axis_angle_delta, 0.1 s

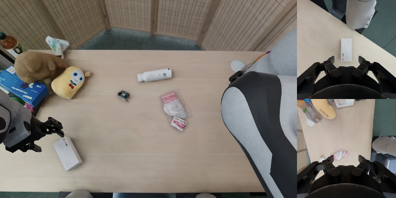R 334 -253 310, 2 2 -100, -100 2 -2, 85. L 241 350 127, -27 -21 -94, -60 80 -1, 85. Camera 164 -19 797, 36 1 -93, 3 -100 0

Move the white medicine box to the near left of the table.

left position: -0.1 -0.1 -0.2; rotation: -0.70 0.56 -0.45 0.1; gripper: 8.5
